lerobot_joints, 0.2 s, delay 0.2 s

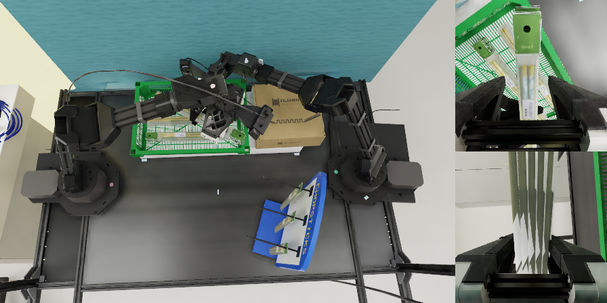R joints -29 38 -24 82 92 -13, 127 82 233, -85 52 -13, 10 -8 -99, 27. L joints 11 23 -33 1 101 42, 93 -1 257, 0 1 -100, -86 51 0, 47. Camera -251 1 1032, 33 -1 -95, -4 -100 0
{"right_j1.pos": -29.0, "right_j2.pos": 38.5, "right_j3.pos": -24.5, "right_j4.pos": 81.9, "right_j5.pos": 91.5, "right_j6.pos": -13.3, "right_grip.pos": 48, "left_j1.pos": 10.7, "left_j2.pos": 22.9, "left_j3.pos": -33.3, "left_j4.pos": 1.2, "left_j5.pos": 100.6, "left_j6.pos": 41.6, "left_grip.pos": 84}

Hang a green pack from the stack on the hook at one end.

{"right_j1.pos": -29.0, "right_j2.pos": 38.5, "right_j3.pos": -24.5, "right_j4.pos": 81.9, "right_j5.pos": 91.5, "right_j6.pos": -13.3, "right_grip.pos": 43, "left_j1.pos": 10.5, "left_j2.pos": 22.9, "left_j3.pos": -33.3, "left_j4.pos": 1.2, "left_j5.pos": 100.6, "left_j6.pos": 41.4, "left_grip.pos": 78}
